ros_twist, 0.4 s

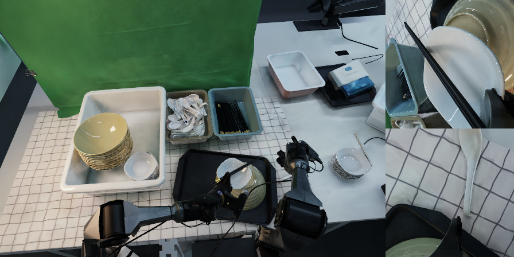R 236 -442 116, 11 -25 -96, -91 -42 0, 71. L 191 -184 134, 55 -46 -70, -61 36 -71, 3. Camera -129 -47 990, 57 -2 -82, -7 -100 -3

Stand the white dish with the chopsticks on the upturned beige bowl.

right_twist: {linear: {x: 0.000, y: 0.000, z: 0.000}, angular: {x: 0.00, y: 0.00, z: 0.00}}
right_gripper: {position: 0.070}
left_twist: {linear: {x: -0.006, y: -0.068, z: -0.009}, angular: {x: 0.00, y: 0.00, z: -0.21}}
left_gripper: {position: 0.000}
